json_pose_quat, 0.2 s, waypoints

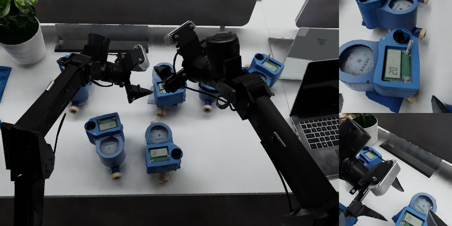R 462 -8 323, 60 66 -45, 73 -68 -4, 81. L 522 59 154, 25 -78 -58, -95 -31 0, 87. Camera -1 0 871, 50 -2 -87, 3 -100 4
{"right": {"position": [0.462, -0.008, 0.323], "rotation": [0.224, -0.785, -0.331, -0.473], "gripper": 0.081}, "left": {"position": [0.522, 0.059, 0.154], "rotation": [0.270, 0.719, -0.523, 0.371], "gripper": 0.087}}

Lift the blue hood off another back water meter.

{"right": {"position": [0.462, -0.007, 0.323], "rotation": [0.222, -0.784, -0.334, -0.473]}, "left": {"position": [0.517, 0.048, 0.153], "rotation": [0.286, 0.706, -0.538, 0.361], "gripper": 0.088}}
